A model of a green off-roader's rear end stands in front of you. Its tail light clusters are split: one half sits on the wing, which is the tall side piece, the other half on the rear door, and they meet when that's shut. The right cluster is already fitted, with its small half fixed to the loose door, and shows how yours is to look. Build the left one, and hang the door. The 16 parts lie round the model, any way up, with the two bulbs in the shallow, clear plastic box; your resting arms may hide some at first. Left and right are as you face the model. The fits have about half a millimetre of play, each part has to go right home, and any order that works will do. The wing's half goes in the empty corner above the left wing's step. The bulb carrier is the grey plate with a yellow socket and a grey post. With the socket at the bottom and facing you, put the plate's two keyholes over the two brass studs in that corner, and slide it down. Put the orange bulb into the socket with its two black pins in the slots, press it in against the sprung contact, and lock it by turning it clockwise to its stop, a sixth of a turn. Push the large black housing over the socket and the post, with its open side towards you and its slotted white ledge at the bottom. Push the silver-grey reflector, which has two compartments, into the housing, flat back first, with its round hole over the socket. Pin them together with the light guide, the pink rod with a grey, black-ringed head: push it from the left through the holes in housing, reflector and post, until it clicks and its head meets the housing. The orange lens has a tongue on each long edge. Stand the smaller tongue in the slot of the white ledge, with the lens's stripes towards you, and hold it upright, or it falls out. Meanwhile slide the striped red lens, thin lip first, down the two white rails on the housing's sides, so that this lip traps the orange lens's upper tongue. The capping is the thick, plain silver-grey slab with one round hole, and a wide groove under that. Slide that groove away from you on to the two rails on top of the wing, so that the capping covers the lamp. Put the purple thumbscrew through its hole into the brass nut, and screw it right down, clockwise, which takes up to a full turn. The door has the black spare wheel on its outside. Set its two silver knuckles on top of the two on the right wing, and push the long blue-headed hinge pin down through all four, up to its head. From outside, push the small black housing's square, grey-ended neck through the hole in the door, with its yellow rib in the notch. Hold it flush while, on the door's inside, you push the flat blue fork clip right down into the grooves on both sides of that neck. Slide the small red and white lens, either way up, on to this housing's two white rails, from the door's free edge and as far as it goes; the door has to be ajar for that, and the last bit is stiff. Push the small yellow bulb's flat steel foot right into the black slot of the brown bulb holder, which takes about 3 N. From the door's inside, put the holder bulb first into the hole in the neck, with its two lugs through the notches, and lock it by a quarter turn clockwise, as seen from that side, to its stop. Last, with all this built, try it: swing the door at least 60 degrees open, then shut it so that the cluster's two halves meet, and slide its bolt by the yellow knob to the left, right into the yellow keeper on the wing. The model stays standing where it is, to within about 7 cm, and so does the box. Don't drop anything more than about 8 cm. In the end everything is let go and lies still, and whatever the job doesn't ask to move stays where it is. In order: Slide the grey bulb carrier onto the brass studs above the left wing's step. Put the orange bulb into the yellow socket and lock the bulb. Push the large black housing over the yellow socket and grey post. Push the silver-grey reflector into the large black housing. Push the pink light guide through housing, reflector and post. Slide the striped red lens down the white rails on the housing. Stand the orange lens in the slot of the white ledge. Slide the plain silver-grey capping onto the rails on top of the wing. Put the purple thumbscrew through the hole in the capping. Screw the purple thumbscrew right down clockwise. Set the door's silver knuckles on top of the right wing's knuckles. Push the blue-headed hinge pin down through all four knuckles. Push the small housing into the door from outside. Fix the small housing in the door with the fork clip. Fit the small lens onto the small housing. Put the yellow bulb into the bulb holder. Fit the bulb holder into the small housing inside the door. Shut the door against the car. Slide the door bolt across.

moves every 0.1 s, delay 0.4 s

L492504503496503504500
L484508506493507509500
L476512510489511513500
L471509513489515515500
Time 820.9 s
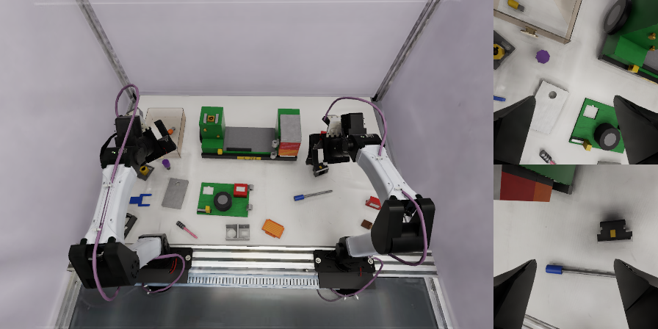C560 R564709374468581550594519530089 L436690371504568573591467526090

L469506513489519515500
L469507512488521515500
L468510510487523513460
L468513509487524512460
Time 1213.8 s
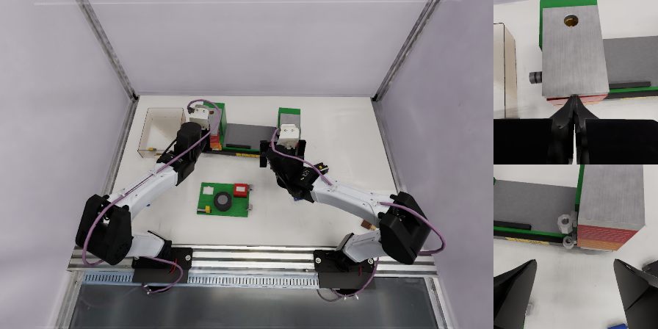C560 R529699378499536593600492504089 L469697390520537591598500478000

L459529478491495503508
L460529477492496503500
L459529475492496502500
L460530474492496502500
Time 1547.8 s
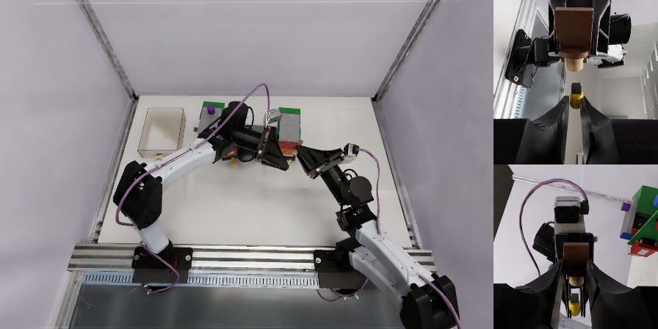C560 R539663360453478585506596528026 L530666342595509469501403475013

L508497511502496497490
L506496509502497497490
L504496506502498498490
L503496504502498498490
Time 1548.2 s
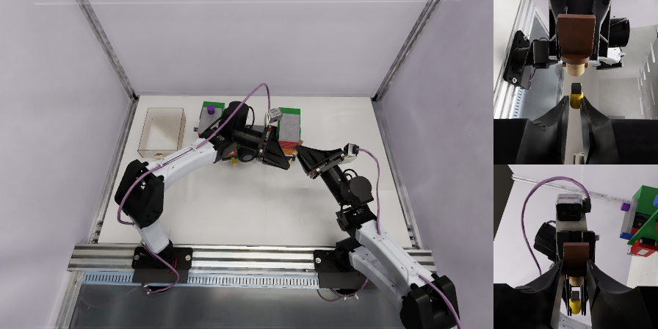C560 R539663360453478585506596528026 L531666343595508470500403476013

L502497504502498499490
L502497504502498499490
L502498504
L502498504
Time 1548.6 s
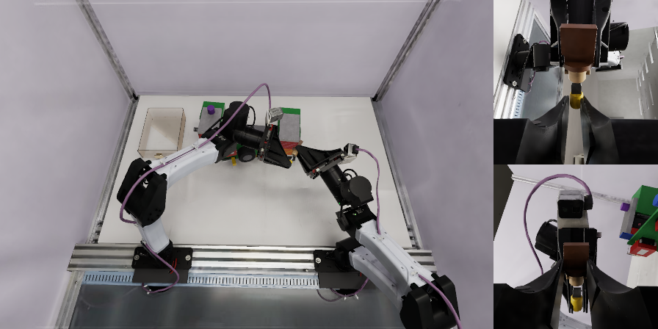C560 R539663360453478585506596528026 L532666344595506470499403476013

L502498504
L502498504
L502498503
L502497503
L501498502
L501497501
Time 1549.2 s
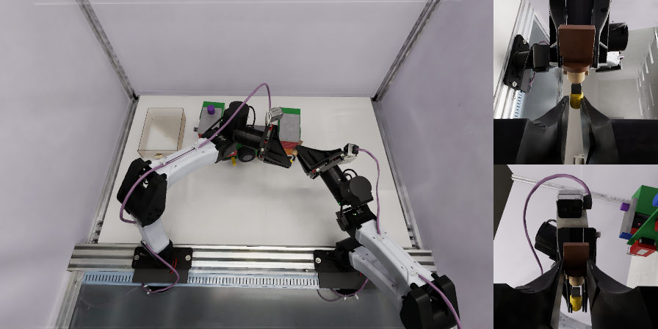C560 R539663360453478585506596528026 L532666344595506471499403476013

hold
hold
hold
hold
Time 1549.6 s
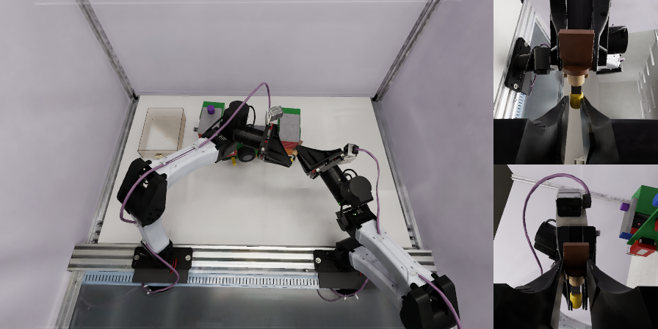C560 R539663360453478585506596528026 L533665345596506472499403475013

hold
L500502500
L500504501499501499490
L501504501
L500504502
L500504502
L500504502
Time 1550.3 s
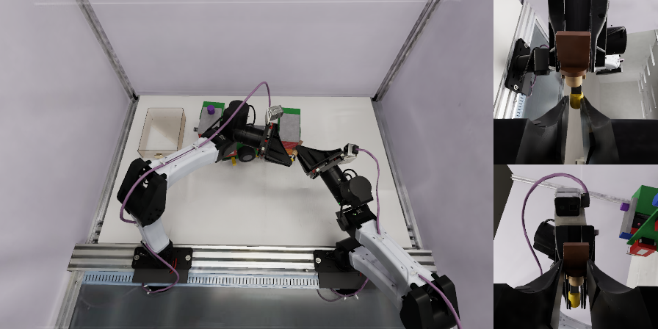C560 R539663360453478585506596528026 L533665345596506472498403474013

L500503502
L500502503
L500502503
L501501504
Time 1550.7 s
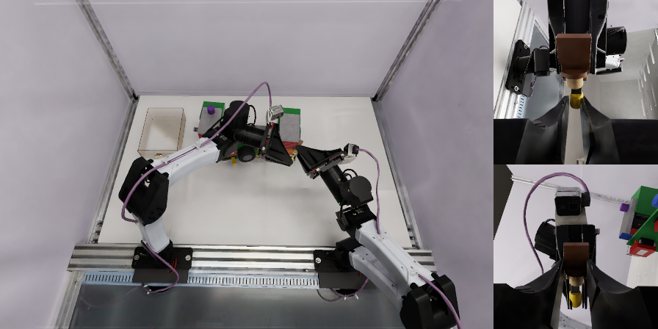C560 R539663360453478586506596528026 L533665346596505471497403474013

L501500504
L501500505
R499499499 L501500504
R499499499 L501499504
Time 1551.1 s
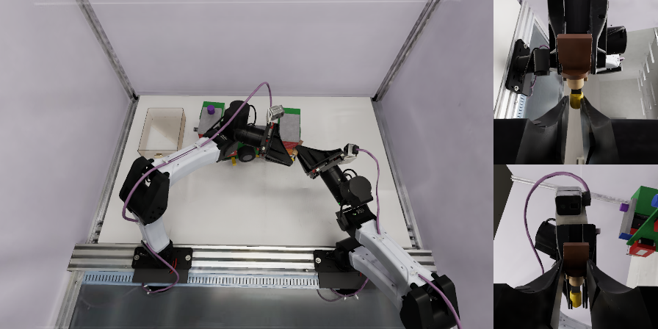C560 R539663360453479586506596528026 L533665346595505471497403474013

R499499499 L501499504
L501499504
L501500504
L501500503
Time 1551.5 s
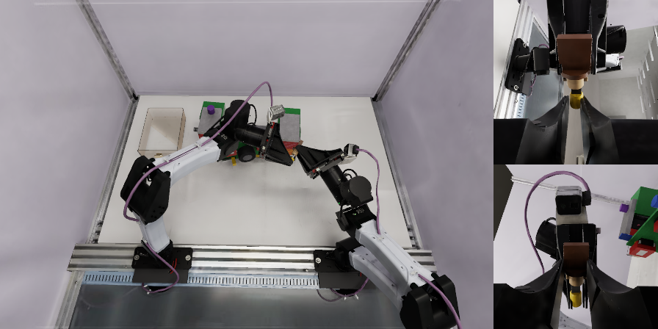C560 R539663361453478586506596527026 L533665346595504470496403475013

L501500503
L501500503
L501500503
L501500503
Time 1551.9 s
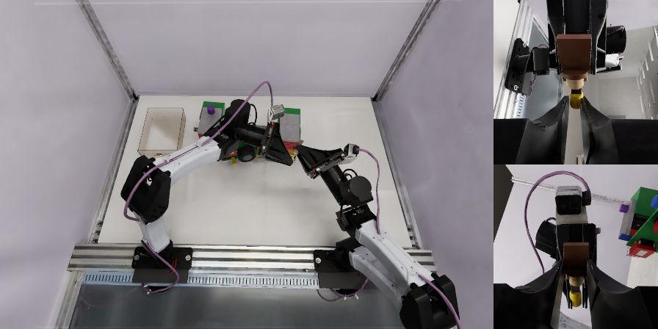C560 R539663361454479586506596527026 L534665346595504470496403475013

L500500503
R499499499 L500500502
R499499499 L500500502
R499499499 L500500502
R499499499 L500500502
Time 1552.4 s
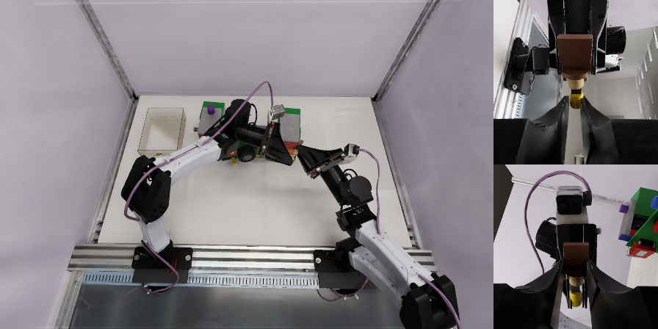C560 R539663361454478586506596527026 L534665346595505470497403476013

R499499499 L500500502
L500500502
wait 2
R501499501
R501499501 L500499500
R501499501 L501498502
R501499501 L502497504
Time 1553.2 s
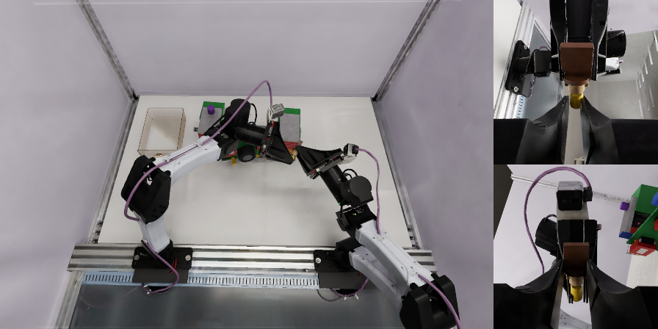C560 R539663360452479585506596528026 L534665347596505472498403476013

R501499501 L503497505500502500490
R497501498500498499490 L503497509501500500490
R493502494500495498490 L502497512502497499490
R488504489500491498490 L502497515504494499490
R484505486499488497490 L502496520505491498490
R484505486499488497490 L502497520505491498490
R484505486500488497490 L502497519505491498490
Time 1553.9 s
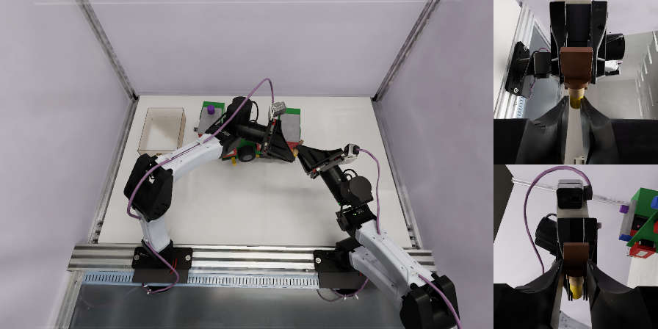C560 R539663361454478586506596527026 L535665349596505471498403476013

R484505486500488497490 L502497519505491498490
R484505486499488497490 L502496519505492498490
R484505486500488497490 L502497519505491498490
R484505486500488497490 L502496519505491498490
R487504489500490498490 L502497514504494498490
R490503491500492498490 L502498510503496499490
R492503493500494498490 L502498507503497499490
R494502495500495499490 L501498505502498499490
R496501497500497499490 L501498502502500499490
R498500498500498499490 L500498499501501499490
R499500500500499499490 L500499497501502499490
L500499497
L500499497
L500499497
L500499497
L500499497
L500499497
L500499497
L500499498
L500500498
L500500498
L500500498
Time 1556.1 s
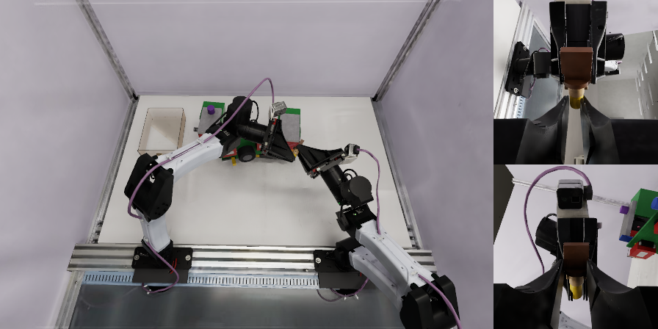C560 R539663361454478586506596528026 L535664349595505470497403476013

hold
hold
L500500500
L499500502
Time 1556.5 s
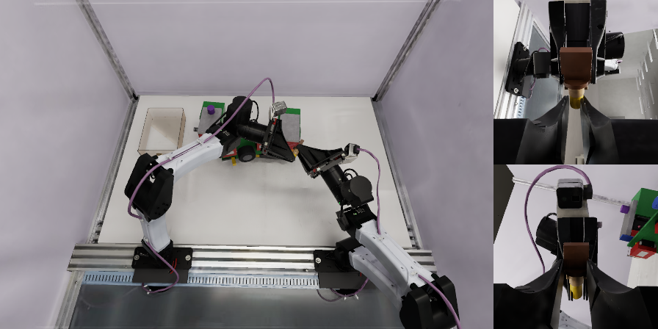C560 R539662361454478586506596528026 L535664348595504470496403475013

R495502495500497499490 L501499509501497501490
R490505490499493499490 L502499515502494500490
R485507486499490498490 L503499522503490500490
R481510482499486497490 L504498528504486500490
R481509482499486497490 L504498527504486499490
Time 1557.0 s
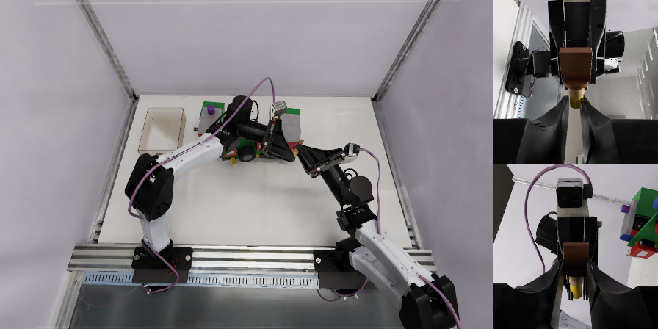C560 R539662361453478586506596528026 L535664348595504469496403475013

R482509482499487497490 L504498527504487499490
R482509482499487497490 L504498527504487499490
R482509482499487497490 L504498527504487499490
R482509482499487497490 L504497527504486499490
R482509482499487497490 L504497527504486499490
R485507486499489498490 L504498521503489500490
R488506489499492498490 L503498517503491500490
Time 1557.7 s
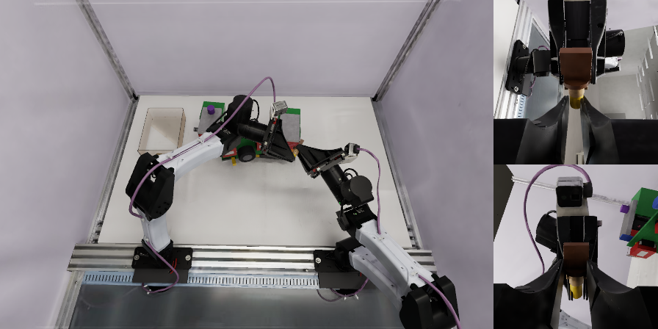C560 R539662361453478586507596528026 L535664349595504468496403475013

R491505491499493499490 L503498513502493500490
R493504492499495499490 L502499510501494500490
R493504493499495499490 L502499510501494500490
R495503495499497500490 L502499507501496500490
R497503497500498500490 L501499504500497501490
R499502499500500500490 L501500501499499501490
R500501499 L501500500
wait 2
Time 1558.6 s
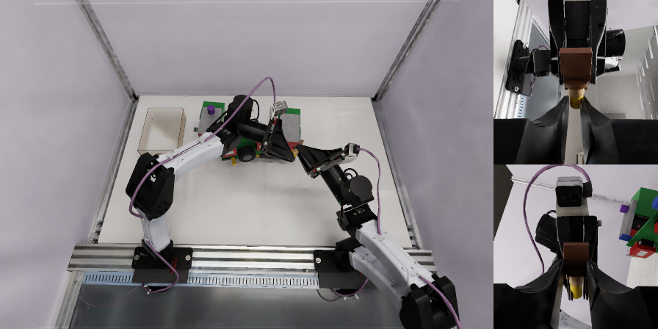C560 R539662361453478586507596528026 L535664349595504468496403475013

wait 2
L500500500499499501524
L500500500499499501524
L495498502500498500522
R507498505501505502490 L489499499
R507497505501505503490 L488498499
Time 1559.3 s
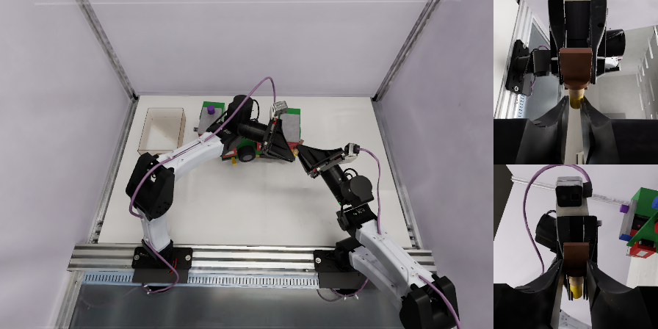C560 R539662361453478586507596528026 L535664349595504468496403475014

R507497505500505503490 L485498499
R507497505500505503490 L485498495499503500500
R507497504500505503490 L484498491499504500500
R506497504501504502490 L486498487499505500500
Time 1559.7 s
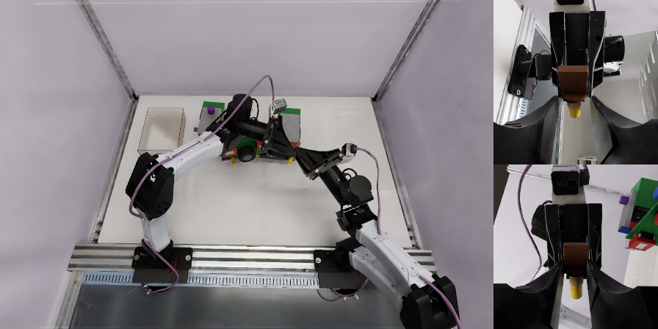C560 R537664359449480584507596527026 L535664351596505472497404474036

R505498503501504502490 L485499486498507501500
R504498503501503502490 L484500484498508501500
R503500502 L485500482497508501500
L486498481497508500500
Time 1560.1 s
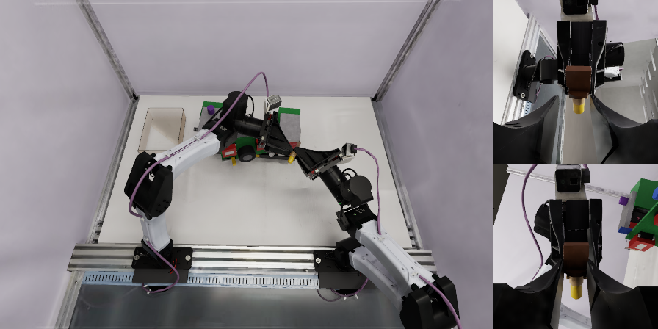C560 R538663359450480584507596527026 L533664355597505476498404473036

L488497479498509500500
L489497478498509500500
L489497478497509500500
L489496478497509500500
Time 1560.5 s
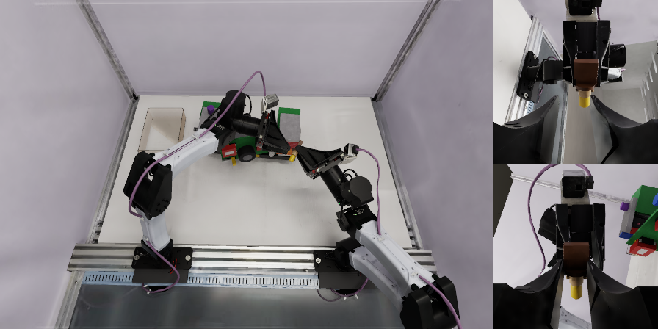C560 R539663360453478585507596528026 L532665357597506477500404473036

L490497480497508500500
L492499484498507500500
L496502490498505500500
L499503495498503500500
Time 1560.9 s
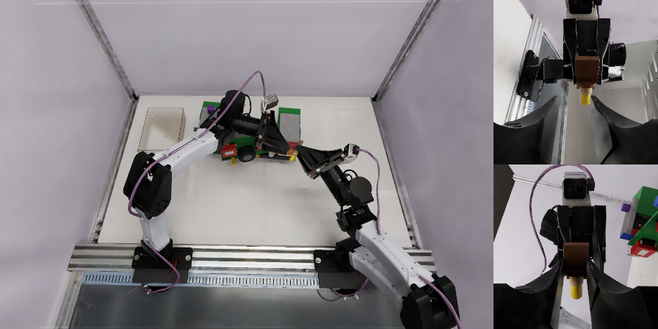C560 R539663360453478585506596529026 L531664355597506476499404473036

L500504499
L501502501
L502501502
L502501502
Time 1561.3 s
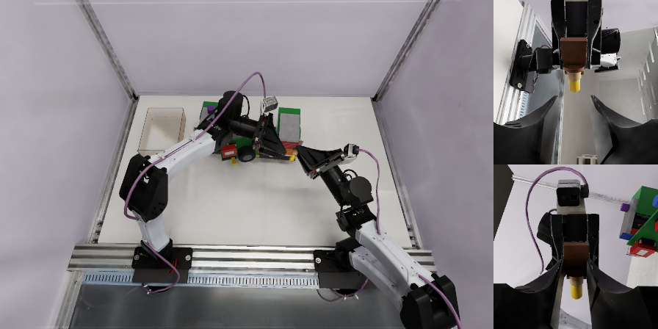C560 R539663360453478585506596528026 L528663351595505470497403475036

L502501502
L502501503
L502501503
L501502502
L501502502
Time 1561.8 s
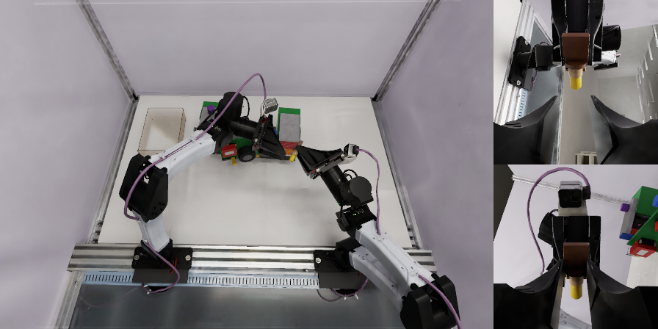C560 R539663360453478585506596528026 L528664351595505469497403475036

L501503502
L493503504500499502500
L484503507499498503500
R497503501499499493490 L474505507498497506500
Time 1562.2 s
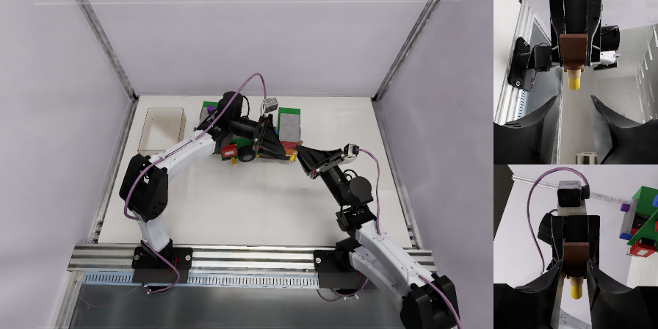C560 R539663360453478585506596528026 L528663351595504469496403475036

R494506503499499487490 L465504505497497507500
R492508503500498480490 L457501496495497510500
R490505503502496475490 L452496486494498511500
R489501501504495473490 L455491482492499514487
R490502500504494471490 L461488483490500515487
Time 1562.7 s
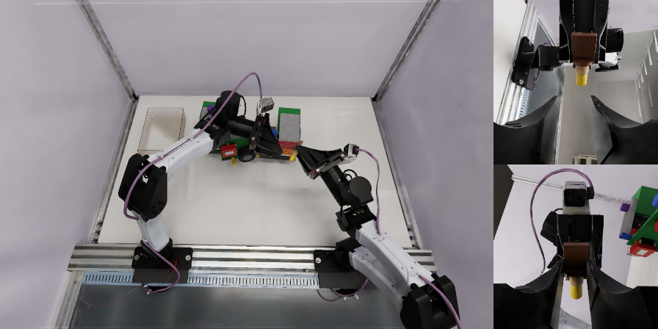C560 R539664360452479585507596528026 L525666354596507472501403478036

R492504499504493470490 L472485488488501516490
R492506498503492470490 L480490491486502518500
R493506496504490470490 L488499496483502520500
R494507494504490471490 L492507497482502520500
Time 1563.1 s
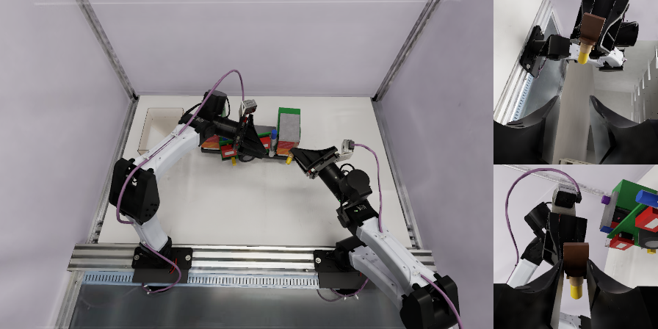C560 R535667361446491584528592528026 L512665355596518477515402486025

R495506493505488471490 L501513491485501516500
R496504492505487472490 L509514485489501511500
R496502490506486472490 L509509484494501506500
R496501489506485473490 L507505488496501503500
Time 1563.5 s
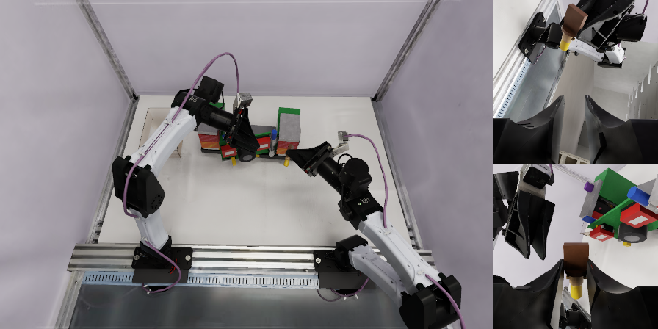C560 R532670360438504579547582533026 L510660356592529474528404494024

R497501488507483474490 L502498493
R496501487507482475490 L499494496
R496500486507481476490 L498494495
R495498485507479476490 L498494495
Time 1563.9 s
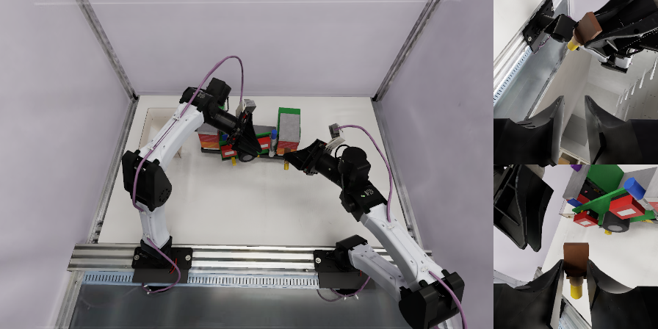C560 R531673358433517572562567541026 L513665354589535470537407502024

R495496485508478478490 L497494495
R495496485508477479490 L498493496
R495497485508476480490 L498495496
R494496484507476481490 L499497497
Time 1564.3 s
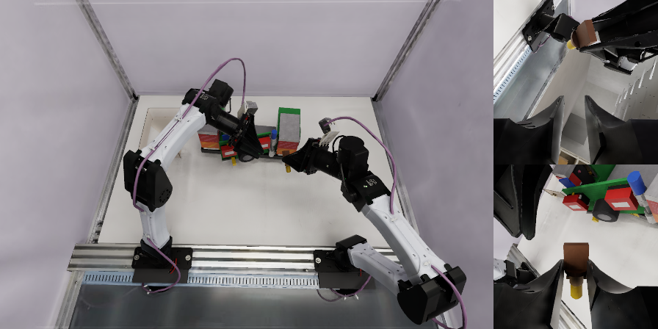C560 R530674356428530563568551554026 L513665354589535471537407502024

R493494485508475482490
R493493485508474483490
R493493486508473484490
R492493487508473486490
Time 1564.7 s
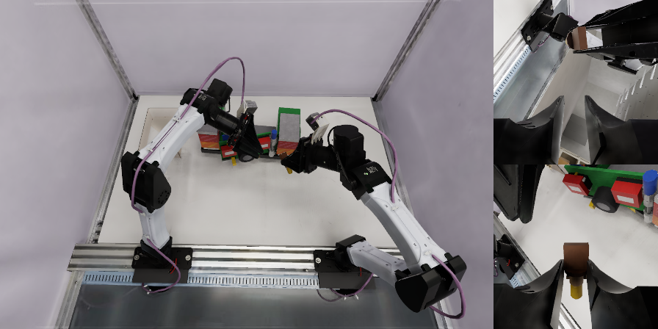C560 R528675355424539552565537567026 L512663353589535471536407501024

R492494487507474488490
R492495487506475490490
R493494487505478492490
R493493488505480493490
